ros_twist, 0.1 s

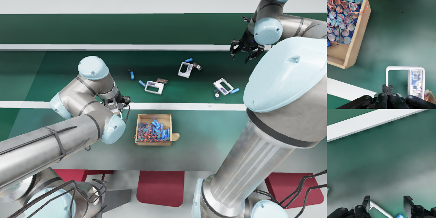R 663 -355 117, 0 0 -100, -29 -96 0, 60. L 388 206 71, 2 0 -100, -32 95 0, 2. Camera 79 -25 766, 42 4 -91, 5 -100 -2

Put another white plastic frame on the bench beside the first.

right_twist: {linear: {x: 0.000, y: 0.000, z: 0.000}, angular: {x: 0.00, y: 0.00, z: 0.00}}
right_gripper: {position: 0.060}
left_twist: {linear: {x: -0.013, y: -0.002, z: -0.113}, angular: {x: 0.00, y: 0.00, z: 0.00}}
left_gripper: {position: 0.000}
